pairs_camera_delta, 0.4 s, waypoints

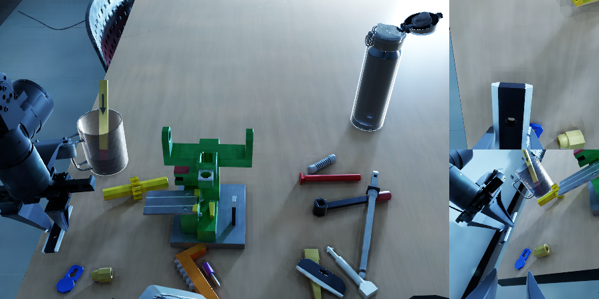R -114 185 531, -35 -50 79, 75 36 56, 20. L -252 112 699, 15 73 67, 99 -9 -12, 23. Camera 600, 0 -76 -65

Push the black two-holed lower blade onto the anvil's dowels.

L: position x=+72 y=+8 z=-78 rotation rx=+8.5 ry=+18.3 rz=-18.0 grip=-23
